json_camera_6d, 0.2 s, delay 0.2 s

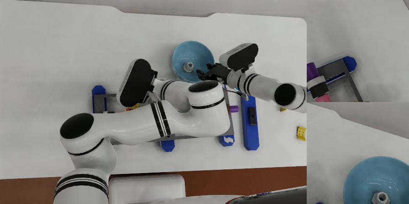R 169 -104 869, -43 -28 86, 84 -48 26, 36. L -41 -51 737, -40 -16 90, 40 -92 1, 57. Camera 892, 17 -23 -96
{"right": {"position": [0.169, -0.104, 0.869], "rotation": [-0.342, -0.830, -0.441, 0.835, -0.483, 0.261], "gripper": 0.036}, "left": {"position": [-0.041, -0.051, 0.737], "rotation": [-0.826, -0.364, -0.430, 0.399, -0.917, 0.009], "gripper": 0.057}}

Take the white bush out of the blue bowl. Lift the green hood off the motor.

{"right": {"position": [0.169, -0.103, 0.869], "rotation": [-0.341, -0.829, -0.442, 0.836, -0.483, 0.261], "gripper": 0.036}, "left": {"position": [0.006, -0.028, 0.735], "rotation": [-0.923, -0.221, -0.314, 0.231, -0.973, 0.006], "gripper": 0.057}}
